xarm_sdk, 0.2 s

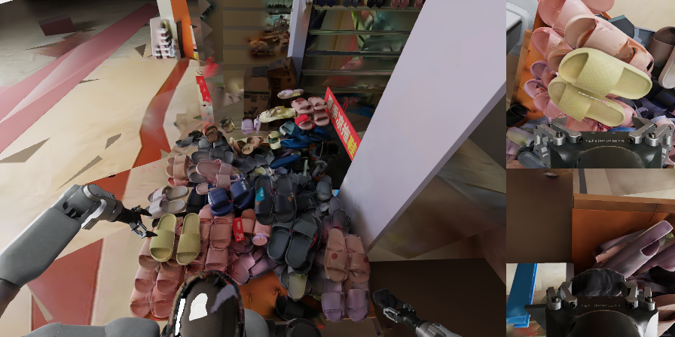R 170 -669 192, 72 15 -67, -12 99 9, 72. L 409 296 432, 22 -44 -87, 90 44 0, 102. Camera -101 -65 1274, 70 -5 -71, -4 -100 3
right.set_servo_cartesian([169.7, -669.2, 192.2, 172.4, 47.1, -178.4])
right.set_gripper_position(597)
left.set_servo_cartesian([409.2, 296.2, 431.8, 179.8, 29.1, 116.2])
left.set_gripper_position(848)

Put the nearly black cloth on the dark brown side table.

right.set_servo_cartesian([174.0, -702.6, 175.1, 173.7, 46.3, -181.0])
right.set_gripper_position(383)
left.set_servo_cartesian([409.3, 296.3, 431.8, 179.7, 29.1, 116.1])
left.set_gripper_position(850)
